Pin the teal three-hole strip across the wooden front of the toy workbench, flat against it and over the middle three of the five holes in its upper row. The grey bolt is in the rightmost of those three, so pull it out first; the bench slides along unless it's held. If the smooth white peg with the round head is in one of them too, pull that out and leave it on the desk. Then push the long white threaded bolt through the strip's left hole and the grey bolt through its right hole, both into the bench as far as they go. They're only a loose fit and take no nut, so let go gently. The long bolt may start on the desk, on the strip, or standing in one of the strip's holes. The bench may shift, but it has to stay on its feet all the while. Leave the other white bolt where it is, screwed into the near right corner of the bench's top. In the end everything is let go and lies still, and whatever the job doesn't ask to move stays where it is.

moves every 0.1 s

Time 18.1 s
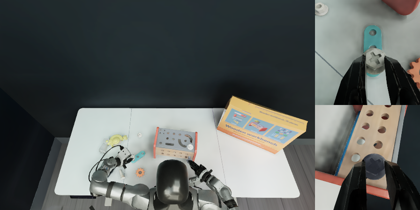C555 R540760336437531571477405521021e583738259 L458776348559565548562501422021e434711296

L501501500
hold
hold
L501501499500500498490
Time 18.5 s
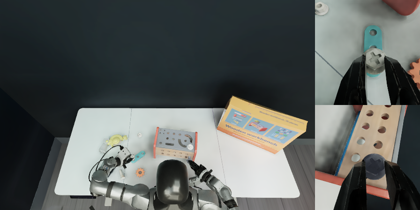C555 R540760336437531571477405521021e583738259 L458777348560565548563500422021e434712296

L501502499501501498490
L501502499503501498490
L501502500503501498490
L501502500
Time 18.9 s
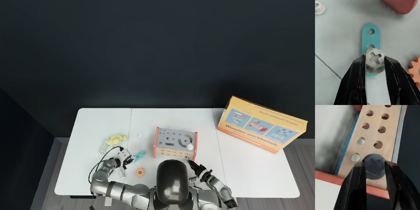C555 R540760336437531571477405521021e583738259 L459778347562562548562500421021e434713297

L500502501
L500502501
L500503500
L500503500
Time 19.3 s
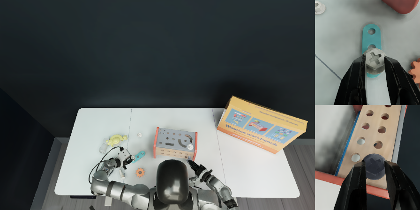C555 R540760336437531571477405521021e583738259 L459779347562562548561500421021e434714297

L500502500
hold
hold
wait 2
L500501500500500500528
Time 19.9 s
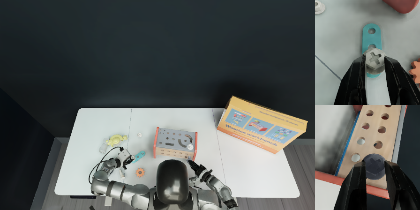C555 R540760336437531571477405521021e583738259 L459779347562562548561500421023e435714297

L500501500500500500528
L500501500500500500521
hold
hold
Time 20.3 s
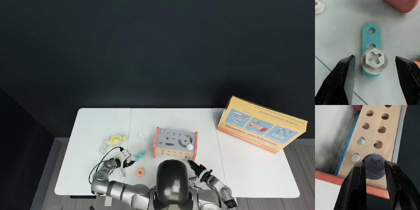C555 R540760336437531571477405521021e583738259 L459780347562562548561500421047e435715298

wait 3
L503505502499500501500
L505509504498500502500
L508518507497499504500
L510524509496499505500
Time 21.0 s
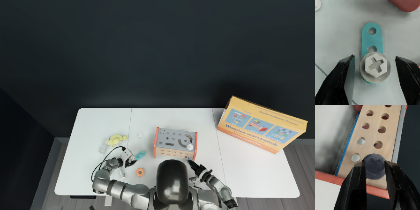C555 R540760336437531571477405521021e583738259 L461784349561564548562499422047e435717300

L508525508497499504500
L504522506498499503500
L500514503
L498507502
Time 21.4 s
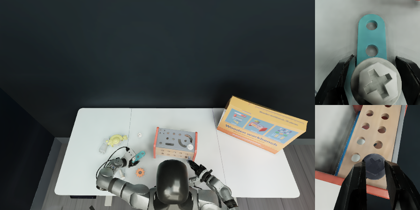C555 R540760336437531571477405521021e583738259 L464791351559567546562499422047e437722303

L498502502
hold
hold
hold
hold
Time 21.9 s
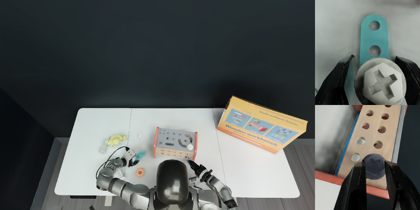C555 R540760336437531571477405521021e583738259 L463791351558566547563500422047e437722303

L500501499499500500460
L500501499499500500460
L501501498499501500466
L501501498499501500466
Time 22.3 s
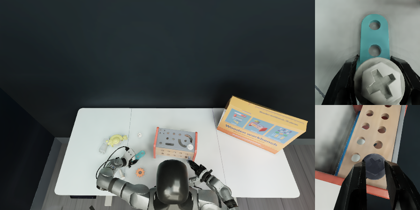C555 R540760336437531571477405521021e583738259 L463791351558566547563500423035e438722303

L501501499499501500466
hold
hold
hold
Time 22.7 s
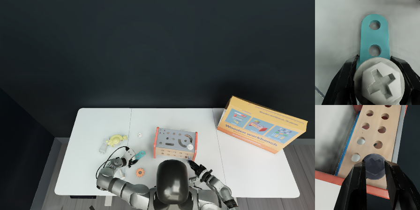C555 R540760336437531571477405521021e583738259 L463791351558567547563500422035e438722303

hold
L500498499
L500496499
L500488499
L498479501
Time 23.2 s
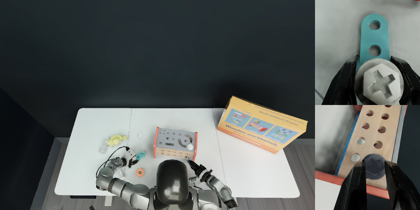C555 R540760336437531571477405521021e583738259 L463789350558568545562498422035e437720303

L498471502
L500468502
L501474502
L502479503
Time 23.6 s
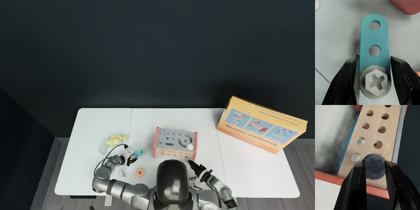C555 R540760336437531571477405521021e583738259 L463781350558568545563498422035e435714300

L502487504
L500490505503500500490
L500493505504500500490
L500492505504500500490
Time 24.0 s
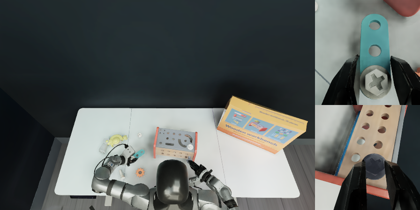C555 R540760336437531571477405521021e583738259 L463780350558569544562497422035e435713299

L499492506504499499490
L499492506504499499490
L500494506503499499490
L499496503
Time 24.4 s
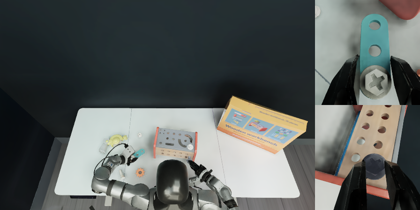C555 R540760336437531571477405521021e583738259 L463779350558568545562499422035e435712299

L499498502
L500498502
L500499501
hold
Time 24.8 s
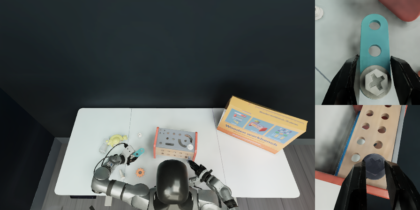C555 R540760336437531571477405521021e583738259 L463778351558567546563499422035e435712298

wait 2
L502496496503503501490
L504492492507505503490
L512484483513510505490
L519479476517514506490
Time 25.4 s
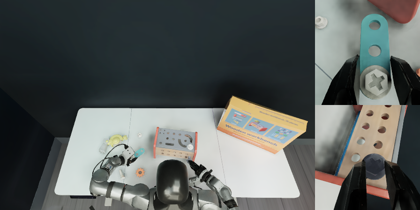C555 R540760336437531571477405521021e583738259 L464774349558564551558511419035e434709295

L529476473520517506490
L537476474521519506490
L546479477521519506490
L550481480522518506490
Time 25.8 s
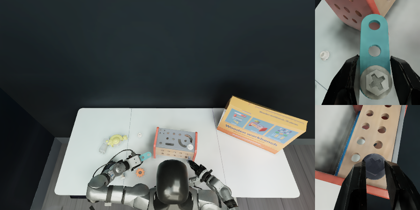C555 R540760336437531571477405521021e583738259 L476765341564555554540537416035e434705289

L553484486523517506490
L552487489524516507490
L550492492525515507490
L548494493526514506490
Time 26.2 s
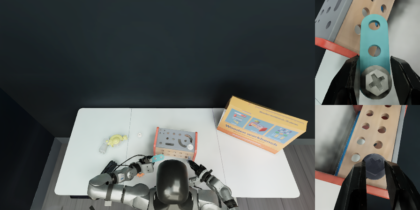C555 R540760336437531571477405521021e583738259 L493761339570543557522563425035e434708293

L543496494527512506490
L539497494527511506490
L533498494527510506490e506531517
L530498494528510505490e507533514
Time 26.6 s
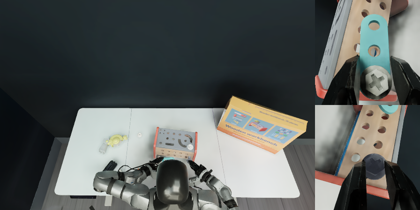C555 R540760336437531571477405521021e583738259 L506762337576531558507583445035e436717301

L527494497530510504490
L526491498531510504490
L518498499524507504490
L515500500518506503490
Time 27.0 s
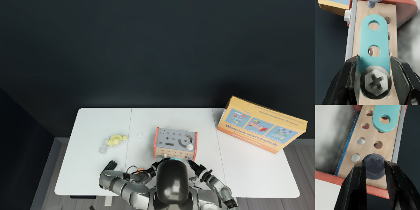C555 R540760336437531571477405521021e583738259 L514761337580516557499597474035e439726305

L509500502511504502490
L506499502505503500490
L504498500
L505497497
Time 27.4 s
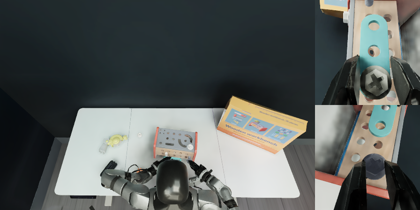C555 R540760336437531571477405521021e583738259 L515761339581514557496598481035e441728307

L505497496
L505497495
L505496495
L504496495
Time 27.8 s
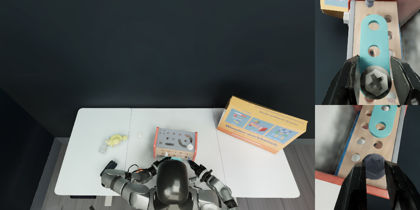C555 R540760336437531571477405521021e583738259 L516761339581514556497598481035e441728307

L504497496
L502498497
L501500498
hold
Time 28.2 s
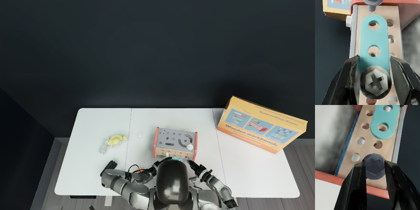C555 R540760336437531571477405521021e583738259 L516760338582513556498598481035e441728307

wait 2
L500500501
L501500502501500500490
L502500504502501500490
L503499505503502500490
L503498505502502499490
